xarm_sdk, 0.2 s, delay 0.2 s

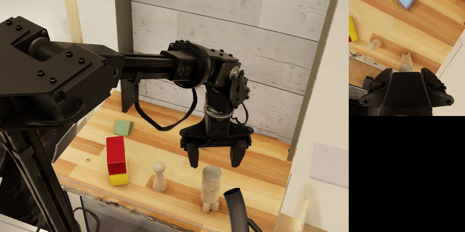R 235 -87 117, 0 1 -100, 40 -92 0, 49. Camera -179 -181 599, 68 26 -69, 35 -94 0
arm.set_servo_cartesian([235.4, -86.7, 117.1, -179.7, -0.4, 23.3])
arm.set_gripper_position(834)

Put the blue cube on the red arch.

arm.set_servo_cartesian([317.4, -48.0, 113.7, -180.6, -1.3, 1.6])
arm.set_gripper_position(850)
